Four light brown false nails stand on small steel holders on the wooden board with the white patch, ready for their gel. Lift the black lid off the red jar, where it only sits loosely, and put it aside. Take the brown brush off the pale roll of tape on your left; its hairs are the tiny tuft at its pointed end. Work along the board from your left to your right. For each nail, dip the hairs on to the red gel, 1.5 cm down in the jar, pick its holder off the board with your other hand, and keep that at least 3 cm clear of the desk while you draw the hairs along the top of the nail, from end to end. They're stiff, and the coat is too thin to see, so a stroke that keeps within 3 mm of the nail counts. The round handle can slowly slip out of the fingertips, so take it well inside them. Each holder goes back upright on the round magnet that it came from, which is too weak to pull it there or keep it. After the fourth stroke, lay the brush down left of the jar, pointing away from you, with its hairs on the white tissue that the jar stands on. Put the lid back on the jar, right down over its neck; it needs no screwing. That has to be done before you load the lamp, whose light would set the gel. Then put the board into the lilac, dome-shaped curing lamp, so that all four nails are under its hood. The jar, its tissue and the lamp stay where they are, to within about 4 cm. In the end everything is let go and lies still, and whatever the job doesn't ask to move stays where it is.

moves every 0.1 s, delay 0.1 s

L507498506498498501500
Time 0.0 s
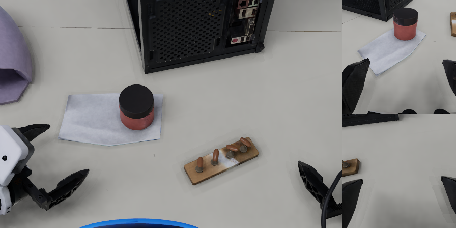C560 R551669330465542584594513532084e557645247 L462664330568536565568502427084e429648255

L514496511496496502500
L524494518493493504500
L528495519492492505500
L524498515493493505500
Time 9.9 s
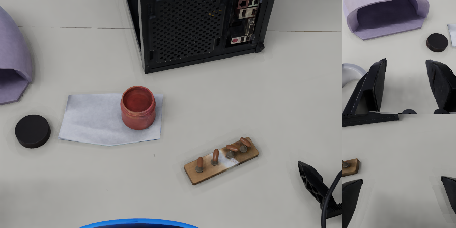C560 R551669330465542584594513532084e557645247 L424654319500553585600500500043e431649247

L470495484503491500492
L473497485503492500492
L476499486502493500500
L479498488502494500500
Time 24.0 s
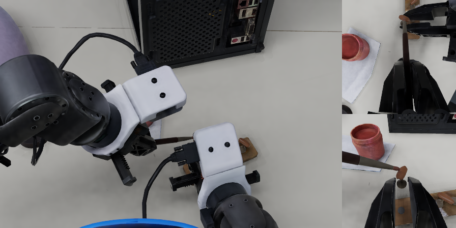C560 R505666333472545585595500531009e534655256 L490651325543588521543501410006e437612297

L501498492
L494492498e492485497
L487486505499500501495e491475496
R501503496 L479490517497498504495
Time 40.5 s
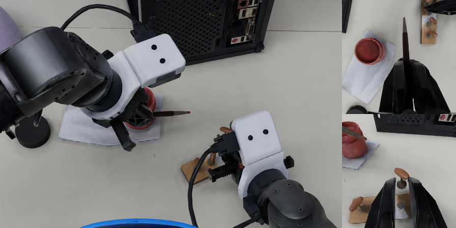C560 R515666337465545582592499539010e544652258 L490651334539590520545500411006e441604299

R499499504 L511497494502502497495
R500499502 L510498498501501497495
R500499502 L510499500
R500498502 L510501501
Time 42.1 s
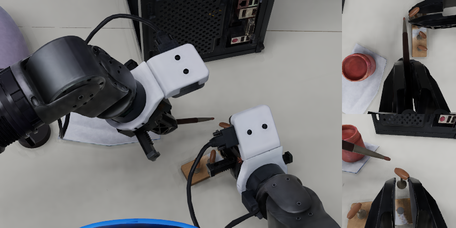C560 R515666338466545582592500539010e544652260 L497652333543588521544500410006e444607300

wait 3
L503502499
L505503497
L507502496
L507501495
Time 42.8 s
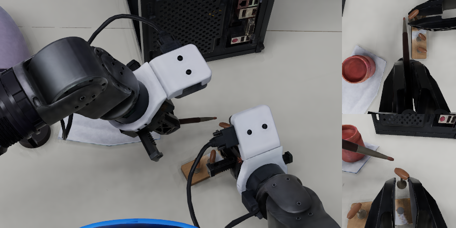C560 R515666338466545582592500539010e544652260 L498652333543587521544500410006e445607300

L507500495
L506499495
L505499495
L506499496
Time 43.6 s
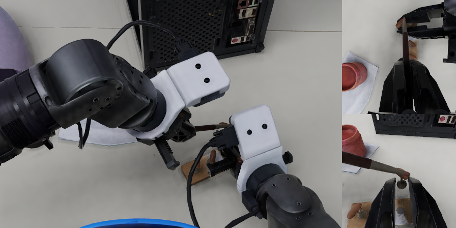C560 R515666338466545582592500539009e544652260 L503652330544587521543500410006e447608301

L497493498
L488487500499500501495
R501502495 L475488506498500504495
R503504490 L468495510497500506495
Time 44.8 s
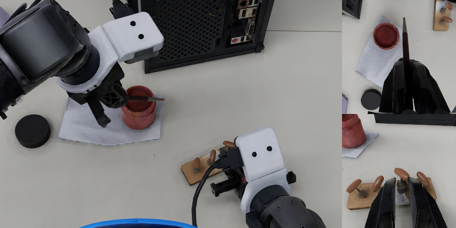C560 R517671333466545583593501538009e545652253 L480648340531594515545499411006e443598299

R500510499 L478512510499498505495
R500508498 L485509507499499503495
R499505498 L491506504
R499502498500499500514 L495503502
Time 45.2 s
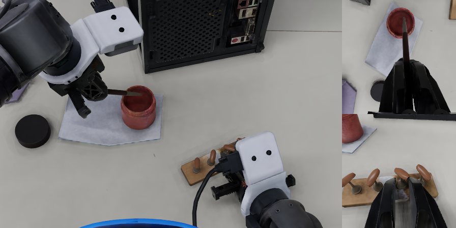C560 R517673333466545583593500538009e545652252 L474650343527595514546500411006e443599299

R499502498500499500507 L496503501
R499502498 L495502501
R500503498 L496502501
R499502498 L497502500
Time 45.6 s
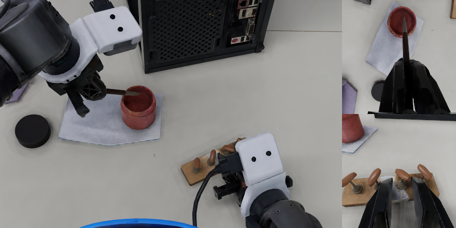C560 R517673333465545583592501538016e545652252 L474650344527595514546500411006e443599299

L498501500
hold
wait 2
R503498494500499500500
R507495488500498500500
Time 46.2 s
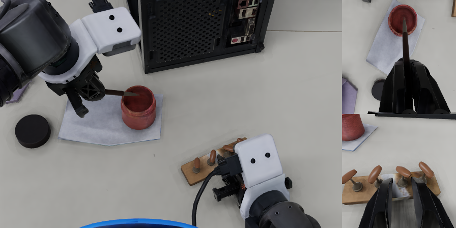C560 R517674332465545582592500539016e545652252 L473651344526595514547500411006e443599299

R506495490
R508496498500492501500
R509498502500486501500
R510499503500489501500
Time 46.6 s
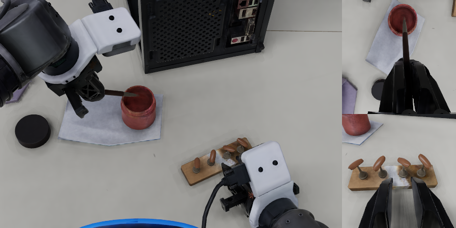C560 R519673330459545579589500546016e548651249 L473651343526596514547500412006e443599299

R508498503500491502500
R508498504500490501500
R511498505500489500500
R508498504500494501500
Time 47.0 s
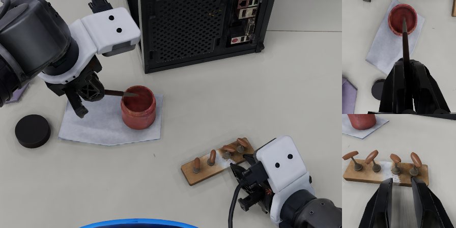C560 R521673330448546572581500558016e553648252 L473651343526596514547500412006e443599299

R508498504500494501500
R509497505501492501500
R511497505501491501500
R509497504501495501500
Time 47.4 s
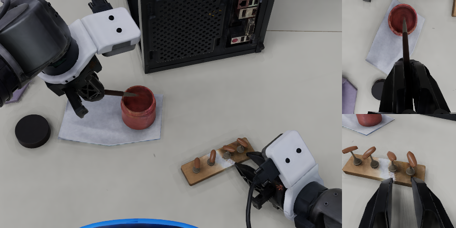C560 R522673331440546566574501567016e555646255 L473651343526596514547500412006e443599299

R507497504
R505496504
R505496504
R505496504
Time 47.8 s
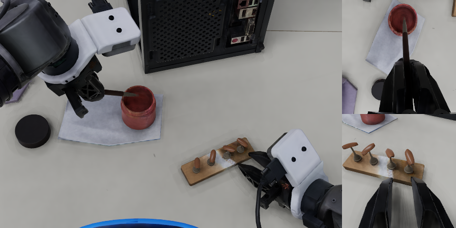C560 R523674331437545563572501570016e556646256 L473651343526596514547500412006e443599299

R505496504
R504497503
R503498502
R502499501
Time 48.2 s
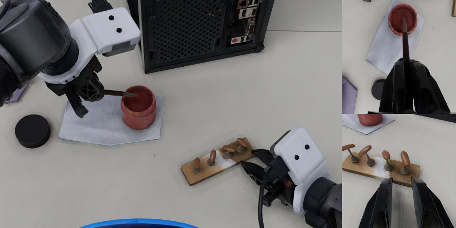C560 R524673331438545564572501569016e557645256 L473651343526596514547500412006e443599299

hold
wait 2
R496501506 L501505501
R493503511500499500500 L501509501
R490505511 L503512502
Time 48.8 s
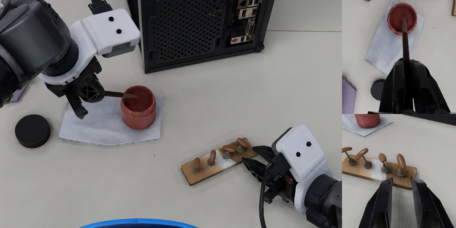C560 R524672333438544565573501569016e556645257 L473652343526596513547499412006e443600299

R490509507 L504512503
R492507502 L505512503
R495505500 L504511504
R497503499499499499484 L503506503
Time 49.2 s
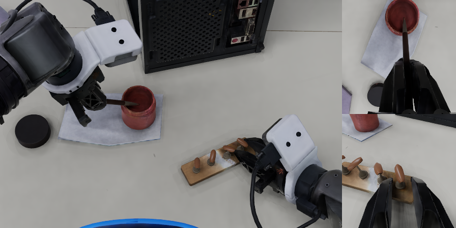C560 R522673336437544564572501569016e555646260 L473656343526596513547499412006e444602300

R497502499499499499484 L502503502
R498502499499499500492 L501503500
R498503498499500500492 L500503500
R498503499500500500492 L500502500
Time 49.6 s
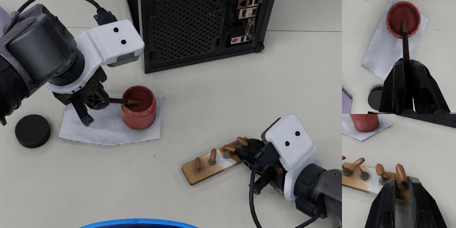C560 R522673336437544564572501570009e555646261 L474657344527595513546499411006e444603300

R499502499 L500493500
R499502498 L500484500
R500495498 L505475497
R500487499 L510471496502500498495
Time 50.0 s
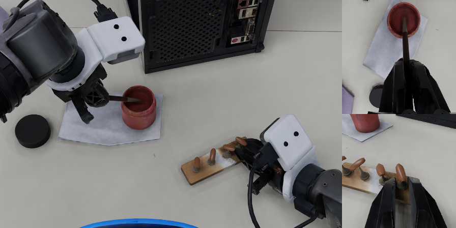C560 R521673336437544564572501570009e555646261 L474654344526596514547500412006e445601300

R498481501 L522480490503501495495
R496476506 L535489485503502492495
R497481506 L529494487503502493495
R495487508 L531495486503502492495
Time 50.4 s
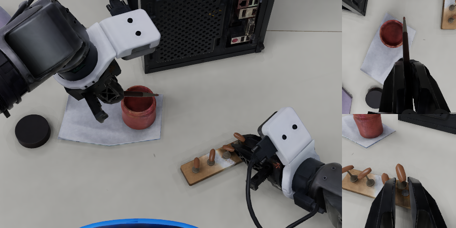C560 R520669336437545563571502570009e555645262 L481649341530594516546501411006e444599299

R494491510 L533495487504503492495
R493491510 L530495488503502493495
R495496505 L528495489502503493495
R498498503 L524496491502502494495
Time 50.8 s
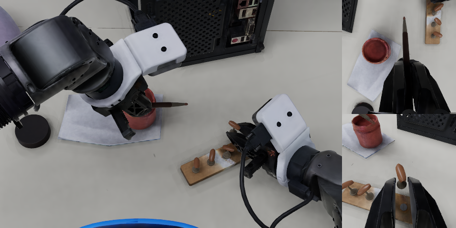C560 R518666339437545564572501570009e555645264 L489649337537591519545501411006e444602300

R499497502 L523496492502502495495
R499496502 L520496493502502495495
R499496502 L516496494502502496495
R499496502 L511496496501502497495
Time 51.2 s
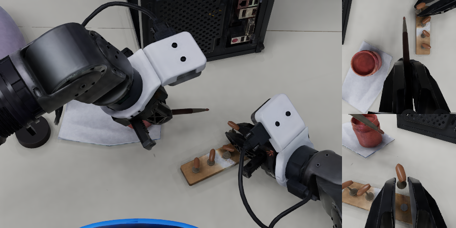C560 R518667339438546563572501570009e555645265 L495649335541589521544501410006e445604300

R499496502 L510497498
R499497501 L509500500
R500498501 L510501501
L510501502
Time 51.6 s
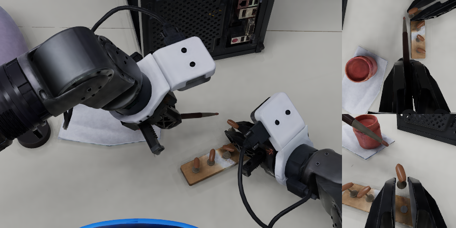C560 R518666339437545564572501570009e555645265 L498650334542589520542500409006e447605301

L509501502
L505500502
L503498502
L502498501
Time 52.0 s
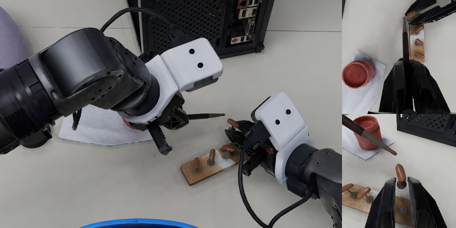C560 R518666339437545564572501570009e555645265 L500651334542588520542500409006e448605301

L502498501
L503497500
L503498500
L503498500
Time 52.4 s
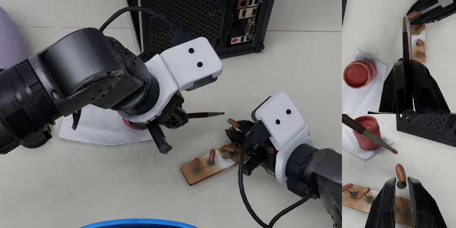C560 R518666339437545564572501570009e555645265 L500651334542588520543500410006e448606301

L502498499
L502498499
L501498500
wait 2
L502502498
L503505497
L504506496
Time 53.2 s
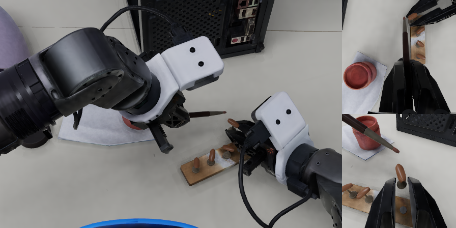C560 R518666339437545564572501570009e555645265 L501651335543588521543501410006e448606301

L506505494
L507503494
L506503494
L505504494
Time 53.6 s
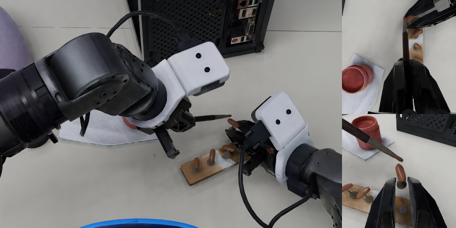C560 R518666339437545564572501570009e555645265 L503652333543588521543501410006e449607301

L506504494
L506504494
L506504494
L505504495
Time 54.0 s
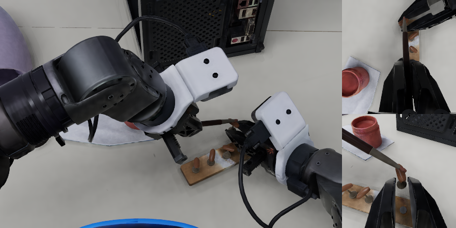C560 R518666339437545564572501570009e555645265 L505652332543588521543501410006e450608301

L506504495
L496497494500498499495
L486491494500496498495
R505503496 L473493494501493496495
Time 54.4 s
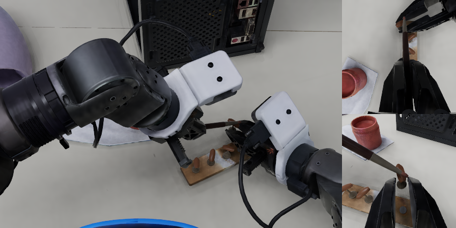C560 R518666339437545564572501570009e555645265 L505652331543587523544501410006e449609301

R510506491 L466498495503489495495
R511507490 L467501497503489496495
R509509493 L471500495503490495495e468508483
R506511496 L469499498504489494495
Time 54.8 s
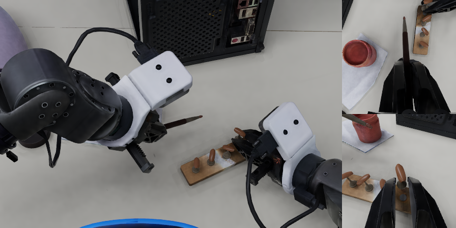C560 R520668337437544564572502569009e555645262 L492652331543585531556502417006e437613297

R506513497 L470500498504489494495
R503514498 L475501496505488493495
R500515498 L471503497507485493495
R499511498 L471506496509482494495
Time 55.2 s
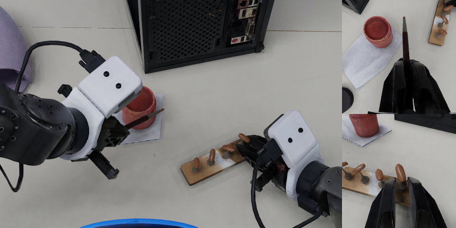C560 R522671336437543565572502569009e555646260 L480653331542580542569501428006e426615289

R500507498 L481506495510483493495
R500504498499499498514 L489507495511483493495
R500504498499499499507 L489509496511482494495e492524474
R500503497 L491508498513482495495e497527476
